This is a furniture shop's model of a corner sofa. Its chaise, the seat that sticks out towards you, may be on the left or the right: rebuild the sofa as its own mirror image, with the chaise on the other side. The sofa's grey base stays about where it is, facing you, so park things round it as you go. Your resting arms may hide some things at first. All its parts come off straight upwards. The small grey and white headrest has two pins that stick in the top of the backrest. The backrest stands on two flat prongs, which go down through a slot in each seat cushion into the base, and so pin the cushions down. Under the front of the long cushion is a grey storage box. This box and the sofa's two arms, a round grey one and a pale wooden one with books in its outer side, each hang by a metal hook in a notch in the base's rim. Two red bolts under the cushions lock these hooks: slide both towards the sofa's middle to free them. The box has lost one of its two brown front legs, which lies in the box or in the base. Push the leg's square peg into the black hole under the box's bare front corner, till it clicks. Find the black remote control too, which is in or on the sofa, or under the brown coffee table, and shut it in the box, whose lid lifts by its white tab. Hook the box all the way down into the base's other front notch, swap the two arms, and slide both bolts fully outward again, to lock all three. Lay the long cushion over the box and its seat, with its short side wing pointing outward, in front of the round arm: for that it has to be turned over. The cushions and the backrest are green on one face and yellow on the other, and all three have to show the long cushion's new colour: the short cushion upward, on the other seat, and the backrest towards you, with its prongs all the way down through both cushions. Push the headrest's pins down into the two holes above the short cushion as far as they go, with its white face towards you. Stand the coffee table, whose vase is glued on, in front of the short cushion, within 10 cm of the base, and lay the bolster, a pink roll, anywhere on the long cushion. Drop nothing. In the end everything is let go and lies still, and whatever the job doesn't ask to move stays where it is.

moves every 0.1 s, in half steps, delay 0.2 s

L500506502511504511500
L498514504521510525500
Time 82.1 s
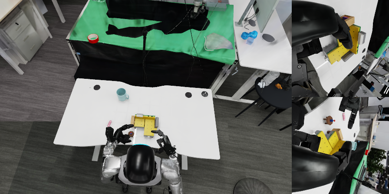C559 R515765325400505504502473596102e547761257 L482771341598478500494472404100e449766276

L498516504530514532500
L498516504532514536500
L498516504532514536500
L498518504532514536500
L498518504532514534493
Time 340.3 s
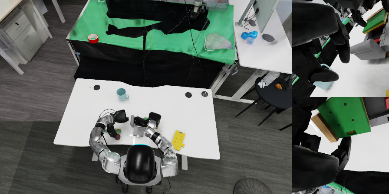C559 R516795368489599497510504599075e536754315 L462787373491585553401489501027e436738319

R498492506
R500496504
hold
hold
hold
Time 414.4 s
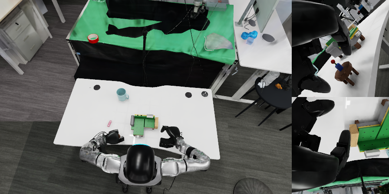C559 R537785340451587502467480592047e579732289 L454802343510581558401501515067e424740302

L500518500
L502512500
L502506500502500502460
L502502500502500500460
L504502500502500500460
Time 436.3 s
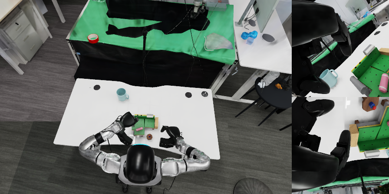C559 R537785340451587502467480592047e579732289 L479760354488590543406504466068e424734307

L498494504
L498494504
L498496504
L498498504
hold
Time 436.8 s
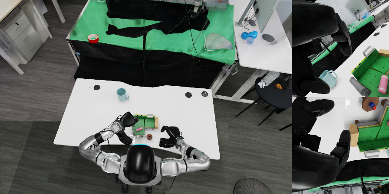C559 R537785340451587502467480592047e579732289 L479760354489590543406505466068e424734307

hold
hold
hold
L508514498502504500505
L516530497502508502505
L526556495502516504513
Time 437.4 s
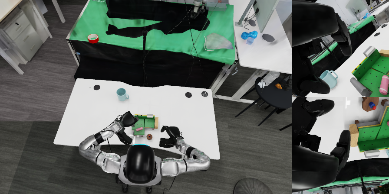C559 R537785340451587502467480592047e579732289 L479760354490590543406506466068e425735307

L532572492502522506513
L526560491502518506511
L526562491502518506518
L531568490504520506516
L531568490502520506513
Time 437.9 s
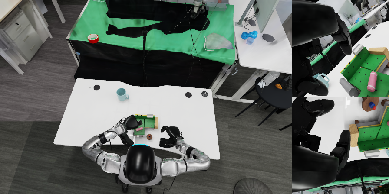C559 R537785340451587502467480592047e579732289 L485770354494588546403505477076e428740309

L525560489502518506511
L521552489502518506509
L522546491502516504507
L518540491500514504506
L516530491500512502505
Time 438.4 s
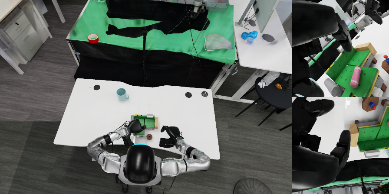C559 R537785340451587502467480592047e579732289 L490782352497587549401503490088e432745310

L514524491500510502505
L514520491500508502505
L514518491500508502500
L514518491502508500500
L514518491502508500500
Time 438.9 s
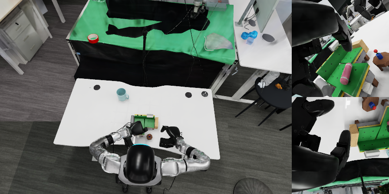C559 R537785340451587502467480592047e579732289 L493788352499587550400501496090e435747311

L514514493500506500500
L510510491
L508506492
L508504492
L508504494
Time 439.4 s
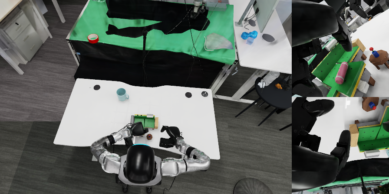C559 R537785340451587502467480592047e579732289 L494790352500586551400501498090e436749312

L508502494
L508502492
L506500494
L504500496
hold
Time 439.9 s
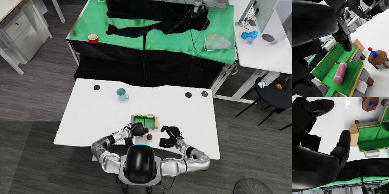C559 R537785340451587502467480592047e579732289 L494791351500586550400501499090e437749312

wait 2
L502514500
L502528500
L498532502
L492528504500496502496
L494524502
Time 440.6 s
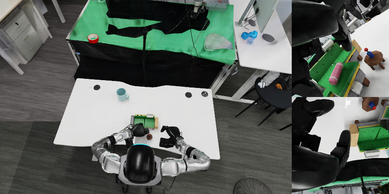C559 R537785340451587502467480592047e579732289 L496793350502587550400501501090e438750312

L496522502
L496522502
L496518502
L496512500500498502480
L496506500500498502480
